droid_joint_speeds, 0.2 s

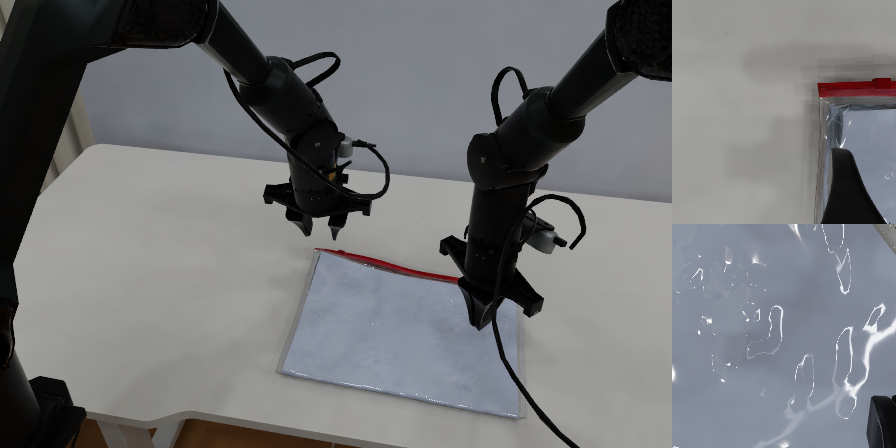R joints 32 128 -69 1 38 76, 302 -114 86, -5 -3 -100, -68 -73 5, 0. L joints -29 129 -76 31 25 -56, 416 116 101, 32 1 -95, 0 -100 -1, 29. Camera -227 -35 635, 77 15 -62, 20 -98 0

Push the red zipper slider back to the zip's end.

[0.00, 0.00, 0.00, 0.00, 0.00, 0.00, 1.00, -0.02, 0.08, -0.03, 0.04, -0.02, -0.05, 0.71]
